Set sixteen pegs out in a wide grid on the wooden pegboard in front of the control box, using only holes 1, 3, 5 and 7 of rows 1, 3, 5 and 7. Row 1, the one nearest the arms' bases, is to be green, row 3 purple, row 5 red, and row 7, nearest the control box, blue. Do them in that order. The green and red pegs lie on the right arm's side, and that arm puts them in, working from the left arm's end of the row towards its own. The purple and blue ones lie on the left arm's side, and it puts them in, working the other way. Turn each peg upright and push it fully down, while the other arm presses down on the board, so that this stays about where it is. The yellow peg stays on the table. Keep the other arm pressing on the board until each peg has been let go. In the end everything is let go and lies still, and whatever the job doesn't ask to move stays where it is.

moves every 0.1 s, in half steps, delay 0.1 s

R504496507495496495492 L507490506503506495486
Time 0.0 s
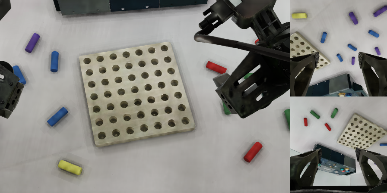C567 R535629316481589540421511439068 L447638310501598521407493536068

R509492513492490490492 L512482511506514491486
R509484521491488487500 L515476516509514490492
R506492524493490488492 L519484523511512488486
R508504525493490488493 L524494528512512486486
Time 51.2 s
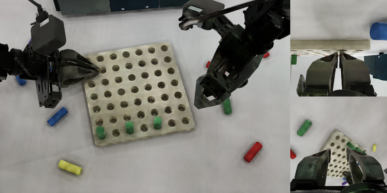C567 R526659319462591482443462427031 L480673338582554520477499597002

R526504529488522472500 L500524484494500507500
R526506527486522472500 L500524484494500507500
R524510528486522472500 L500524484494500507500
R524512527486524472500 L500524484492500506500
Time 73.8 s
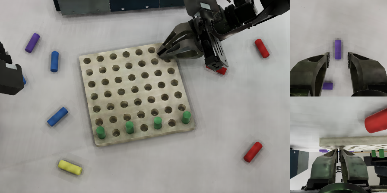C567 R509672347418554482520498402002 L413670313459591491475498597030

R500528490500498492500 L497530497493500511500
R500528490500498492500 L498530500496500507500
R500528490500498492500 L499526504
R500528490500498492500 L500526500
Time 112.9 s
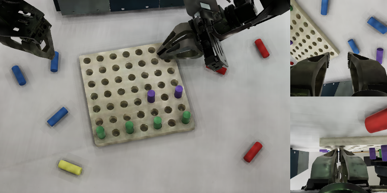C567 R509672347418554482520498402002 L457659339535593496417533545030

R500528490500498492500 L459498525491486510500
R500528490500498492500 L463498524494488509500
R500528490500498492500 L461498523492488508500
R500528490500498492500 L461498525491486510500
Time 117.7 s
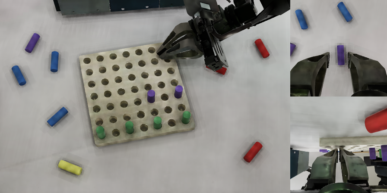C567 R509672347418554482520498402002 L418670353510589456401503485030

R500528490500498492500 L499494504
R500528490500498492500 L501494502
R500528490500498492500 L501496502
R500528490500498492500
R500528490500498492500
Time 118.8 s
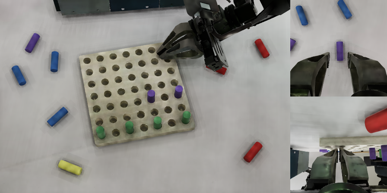C567 R509672347418554482520498402002 L418670355509589456402501483030

R500528490500498492500 L499538494491496502500
R500528490500498492500 L499536494
R500528490500498492500 L502536492
R500528490500498492500 L502534492
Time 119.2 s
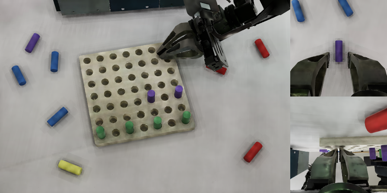C567 R509672347418554482520498402002 L417674354509588453402499480030

R500528490500498492500 L502528492498500500470
R500528490500498492500 L501520494498500501470
R500528490500498492500 L502518490496500501483
R501530488500498492500 L503516488496500499490
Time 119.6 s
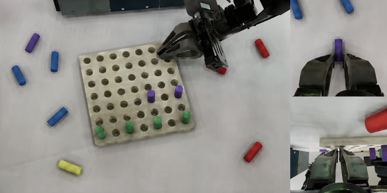C567 R509672347418554482520498402002 L417676355509588454402499480012

R501530488500498492500 L500516490496500499490
R500530490500496492500 L500516490496500499490
R501530488500496492500 L504492491501506496490
R500528490500498492500 L506470491506510493490
R500528490500498492500 L522456487515518487490
R500528490500498492500 L536442486525524481490
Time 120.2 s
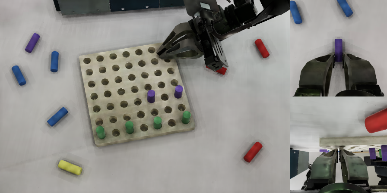C567 R509672347418554482520498402002 L418675353509589455401502484012

R501530488500498492500 L538452487525522483490
R500528490500498492500 L538466487520518486490
R500530490500496492500 L538476487517516488490
R500528490500498492500 L538480489515514489490
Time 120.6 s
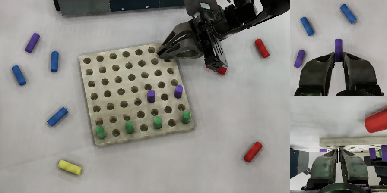C567 R509672347418554482520498402002 L423668350513593466401512496012

R500528490500498492500 L529482493512510493490
R500528490500498492500 L529484491511512490490
R500528490500498492500 L533484490513514489490
R500528490500498492500 L536484488515514489490
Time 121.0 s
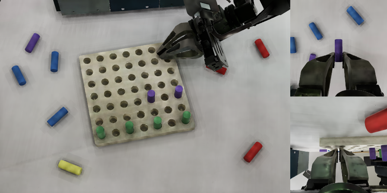C567 R509672347418554482520498402002 L427666349516595472402517504012

R500528490500498492500 L538484487515514489490
R500528490500498492500 L531488489510512492490
R500528490500498492500 L531490489511512490490
R501530488500498492500 L531490489513512491490
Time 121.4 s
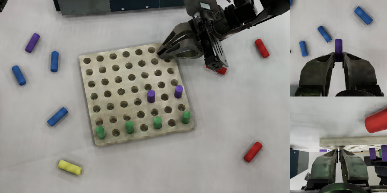C567 R509672347418554482520498402002 L431664347519596478403522512012

R501530488500498492500 L538488487515514489490
R501530488500498492500 L538488487515514489490
R500528490500496492500 L532490487511512490490
R501528488500496492500 L532494487511510490490
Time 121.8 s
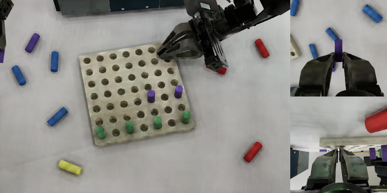C567 R509672347418554482520498402002 L436663345523596484406526521012

R500528490500498492500 L534494486513512491490
R500528490500498492500 L539492485513514489490
R500528490500498492500 L539492483513516489490
R500528490500498492500 L532494487510512492490
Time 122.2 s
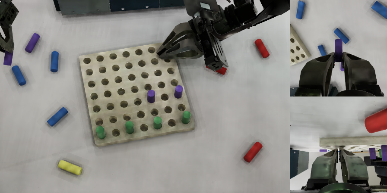C567 R509672347418554482520498402002 L441662343527596489409529529012

R500528490500498492500 L530496487510510492490
R500528490500498492500 L534496486513512491490
R500528490500498492500 L537496484513514489490
R501530488500498492500 L539496483513514489490
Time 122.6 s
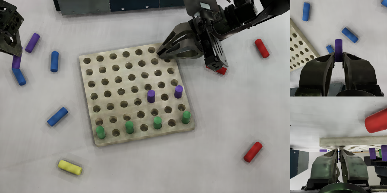C567 R509672347418554482520498402002 L445661341531595494412531538012

R500528490500498492500 L530498487511510490490
R501530488500498492500 L530498485509510490490
R500528490500498492500 L535498484511512490490
R501530488500498492500 L537498482513514489490
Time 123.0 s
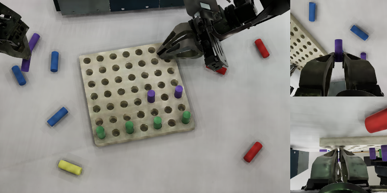C567 R509672347418554482520498402002 L450660339536593499417532545012

R500528490500498492500 L540498481513514489490
R500528490500498492500 L530498485508510492490
R500528490500498492500 L530500485508510492490
R500528490500498492500 L533500483511514490490
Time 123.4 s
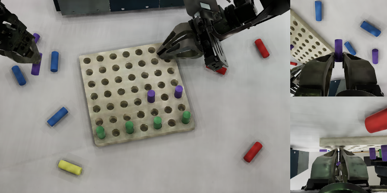C567 R509672347418554482520498402002 L454659337541591504422533554012

R500528490500498492500 L538500480513514489490
R500528490500498492500 L540500479513514489490
R500528490500498492500 L531502483508510492490
R500528490500498492500 L530502485508510492490
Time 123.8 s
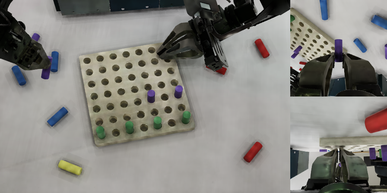C567 R509672347418554482520498402002 L459659334546588508428532562012

R501530488500498492500 L533502481511512490490
R500528490500498492500 L538502480511514488490
R500530490500496492500 L540502479511512488490
R500528490500498492500 L531502483508510492490
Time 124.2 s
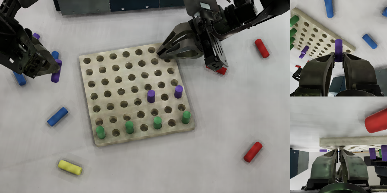C567 R509672347418554482520498402002 L464659332551585511435530570012

R501530488500498492500 L531502483508510492490
R500528490500498492500 L533504481509512490490
R500528490500498492500 L536504478511512488490
R500528490500498492500 L538504478511512488490
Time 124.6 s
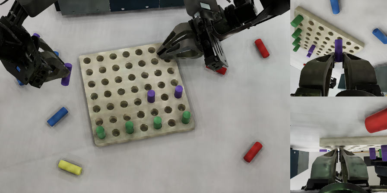C567 R509672347418554482520498402002 L469659331556582514441528576012

R500528490500498492500 L529504480506510491490
R500528490500498492500 L531506481506510491490
R500530490500496492500 L532506479509512490490
R500528490500498492500 L537508476509514490490
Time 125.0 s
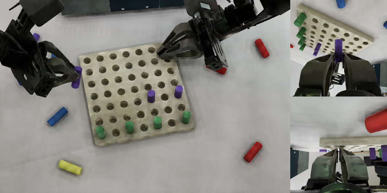C567 R509672347418554482520498402002 L473658329561578516448524582012

R500528490500498492500 L539508475509512488490
R500528490500498492500 L532510477504510491490
R500530490500496492500 L530512477504510491490
R501530488500498492500 L530514477507512489490
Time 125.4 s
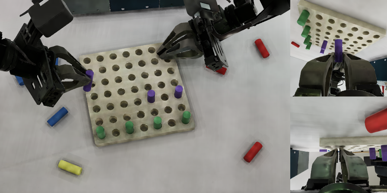C567 R509672347418554482520498402002 L478658327566573518455520587012

R500528490500498492500 L537514474507514487490
R501530488500496492500 L538516472507512487490
R500528490500498492500 L531514475504510491490
R500528490500498492500 L528516478504510493490
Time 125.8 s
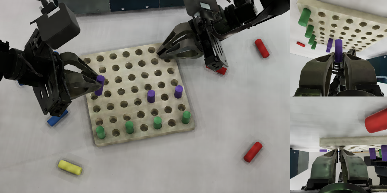C567 R509672347418554482520498402002 L483659325571568518462515591012

R500528490500498492500 L528518478504510491490
R501530488500498492500 L529518474504512491490
R500528490500498492500 L528516476504510491490
R500528490500498492500 L526516479502508492490
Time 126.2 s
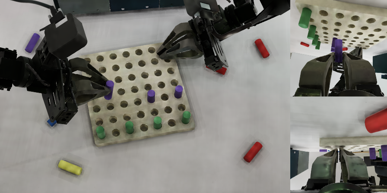C567 R509672347418554482520498402002 L487660324575564518468511594012

R500530490500496492500 L521520480502508492490
R500528490500498492500 L518520484502508492490
R500528490500498492500 L516520485502508492490
R501530488500498492500 L515520487501508494490
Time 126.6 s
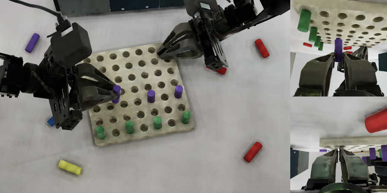C567 R509672347418554482520498402002 L490662322578561517473508596012

R500528490500498492500 L514516487501506496490
R500530490500496492500 L512514493501504496490
R500528490500498492500 L510514494
R500528490500498492500 L509514496499504496490
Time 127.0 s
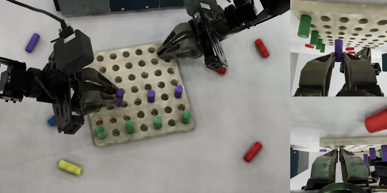C567 R509672347418554482520498402002 L491664322579559516475507597012

R500530490500496492500 L509516496501504496490
R500528490500498492500 L507514496
R500528490500498492500 L507514496
R500530490500496492500 L507516496
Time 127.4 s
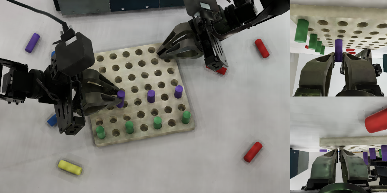C567 R509672347418554482520498402002 L491665322580558516476506597012

R500528490500498492500 L509516496
R500528490500498492500 L508514494
R501530488500498492500 L508514494
R500530490500496492500 L508516494
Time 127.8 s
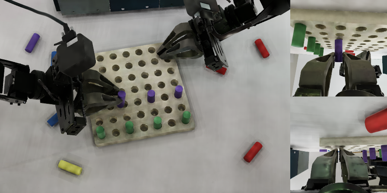C567 R509672347418554482520498402002 L491667323580558516476506597012

R501528488500496492500 L508516494
R500528490500498492500 L506512491
R500528490500498492500 L506512491
R500528490500498492500 L504512491
